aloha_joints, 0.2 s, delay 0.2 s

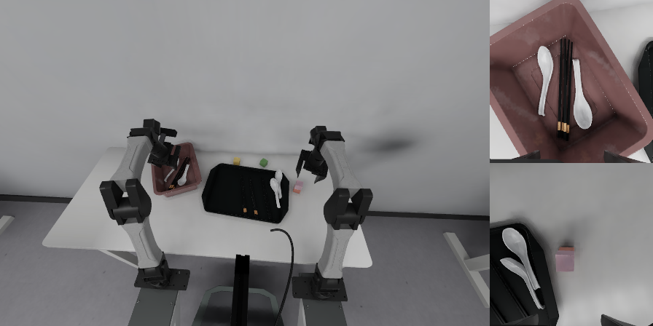R joints 3 121 122 -81 2 21, 401 -271 166, 17 -2 -98, -31 -95 -4, 74. L joints 10 115 112 -66 7 16, 420 364 165, 36 -6 -93, -14 -99 1, 74. Camera -100 -10 883, 62 2 -78, 6 -100 2
[0.173, 2.004, 1.952, -1.159, 0.117, 0.287, 1.00, 0.046, 2.114, 2.121, -1.407, 0.030, 0.358, 1.00]

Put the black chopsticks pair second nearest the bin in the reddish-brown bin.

done
